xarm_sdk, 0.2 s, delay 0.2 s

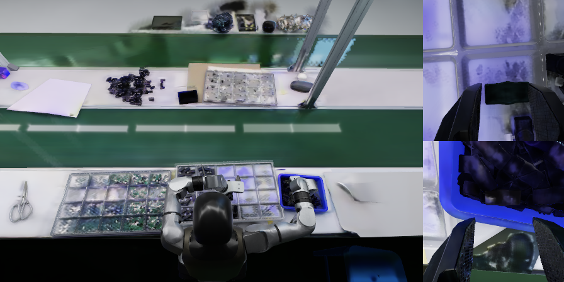R 197 -377 64, -2 1 -100, 11 -99 -1, 41. L 231 -94 49, -3 -42 -91, -100 6 1, 32. Camera -132 20 1086, 54 -2 -84, -1 -100 1
right.set_servo_cartesian([197.5, -377.3, 63.8, -179.5, 1.1, 6.1])
right.set_gripper_position(429)
left.set_servo_cartesian([231.2, -94.5, 48.6, 179.5, -25.0, -93.1])
left.set_gripper_position(334)

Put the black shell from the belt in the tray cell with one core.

right.set_servo_cartesian([197.5, -377.3, 63.8, -179.6, 1.1, 6.0])
right.set_gripper_position(419)
left.set_servo_cartesian([232.3, -94.0, 38.0, 179.7, -24.3, -93.8])
left.set_gripper_position(0)
